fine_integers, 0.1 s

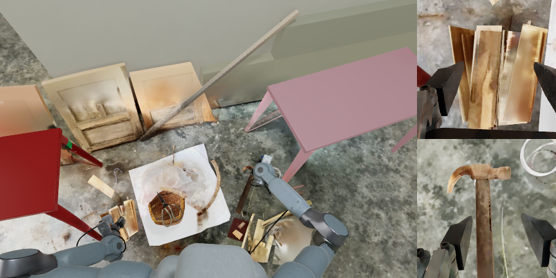R 543 -258 158, 27 -10 -96, -34 -94 0, 51. L 252 494 173, 47 31 -83, 55 -84 0, 68. Camera 67 22 1544, 44 1 -90, 5 -100 2
54296,-25818,15839,30147,-5346,4461,5139,25197,49395,17270,-27338,-8208,-8427,6837

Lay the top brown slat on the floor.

54281,-25815,15825,30136,-5336,4468,5184,21797,47848,17106,-27630,-7626,-8422,6952
